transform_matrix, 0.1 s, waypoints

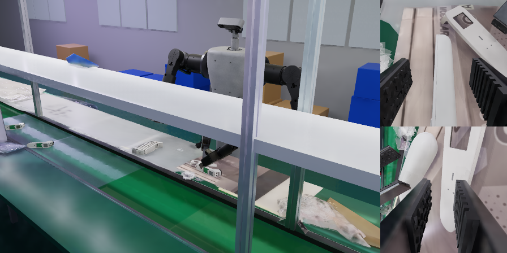R 335 70 44, 63 43 -64, -45 -47 -76, 18. L 415 138 52, -6 -74 -67, -100 7 1, 48. Camera 1703 1194 864, -70 -63 -34, -67 74 0
right matrix: 0.631 -0.452 0.631 0.335 -0.770 -0.468 0.435 0.070 0.099 -0.760 -0.643 0.044; gripper: 0.018
left matrix: -0.038 -0.997 -0.060 0.415 -0.664 0.071 -0.744 0.138 0.746 0.011 -0.665 0.052; gripper: 0.048

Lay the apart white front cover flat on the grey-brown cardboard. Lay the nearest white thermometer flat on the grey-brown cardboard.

right matrix: 0.625 -0.451 0.637 0.338 -0.774 -0.462 0.433 0.067 0.100 -0.764 -0.638 0.054
left matrix: -0.040 -0.997 -0.059 0.418 -0.663 0.071 -0.745 0.138 0.747 0.009 -0.664 0.060
